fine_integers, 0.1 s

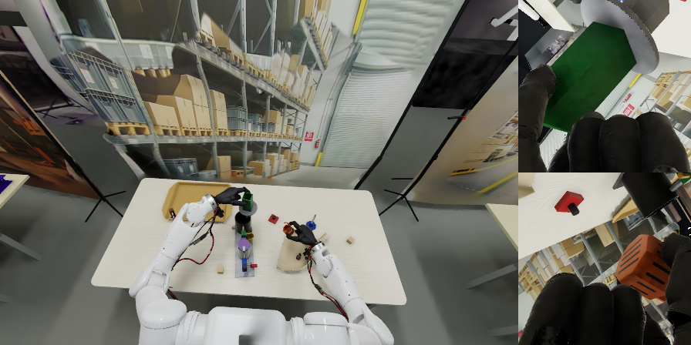R 488 -183 168, 16 97 -15, -98 14 -17, 45, tips 4 -108 208, 10 -167 202, -3 -123 128, 10 -123 116, 29 -121 107. L 536 38 356, -20 -97 -17, 98 -20 0, 39, tips -9 119 223, -8 166 206, -14 122 126, 0 125 114, 14 123 106. Camera -74 -20 1255, 66 1 -75, 5 -100 3
48845,-18316,16830,-12850,12757,8974,4517,379,-10815,20759,951,-16658,20175,-334,-12323,12795,984,-12318,11625,2925,-12101,10727,53600,3764,35647,14927,12229,-12602,3854,-892,11933,22290,-787,16629,20554,-1392,12237,12572,-22,12491,11420,1425,12317,10558

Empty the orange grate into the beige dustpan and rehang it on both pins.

49548,-14823,16800,-11827,12235,9643,3954,356,-10818,20761,935,-16684,20186,-334,-12323,12795,983,-12318,11625,2925,-12101,10727,53594,3759,35638,14926,12241,-12589,3077,-957,11959,22288,-798,16647,20560,-1392,12237,12572,-23,12491,11420,1425,12317,10558
